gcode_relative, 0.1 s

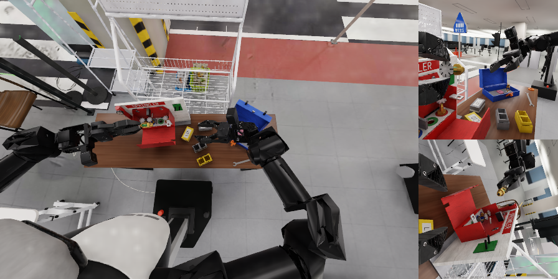R 439 -188 258, 14 93 -34, 93 -24 -27, 61. L 441 62 309, 32 -92 -22, -17 18 -97, 27. Camera 240 -253 854, 26 0 -97, 2 -100 0

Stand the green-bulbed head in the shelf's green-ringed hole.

T1 G91 G1 X-1.9 Y-16.3 Z-3.9 A-2.2 B1.2 C-1.3 S62.2
T2 G91 G1 X-2.5 Y-1.0 Z1.1 A2.6 B0.6 C0.8 S0.0
